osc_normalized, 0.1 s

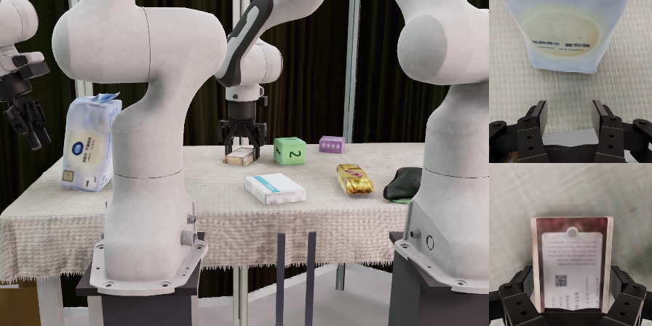R 597 90 14, 0 -1 -100, -40 -92 1, 68. L 377 560 107, -3 -38 -93, -100 6 0, 43. Camera -817 114 375, 97 -2 -26, -2 -100 0

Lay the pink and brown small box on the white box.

[-0.001, -0.001, 0.025, 0.000, 0.000, 0.000, 0.33, 0.000, 0.000, 0.000, 0.000, 0.000, 0.000, 0.00]
